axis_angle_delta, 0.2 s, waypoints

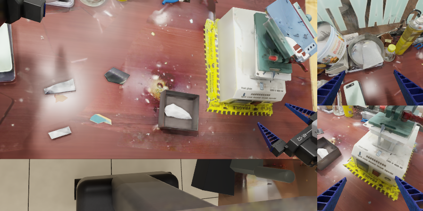R 212 -311 125, 73 36 -58, 49 -87 8, 103. L 448 322 244, 80 -21 -56, -25 -97 0, 103. Camera 154 199 710, 14 -29 -95, -4 -96 28

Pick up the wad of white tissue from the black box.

right position: -2.0 7.1 -0.3; rotation: 0.28 0.64 0.71 4.3
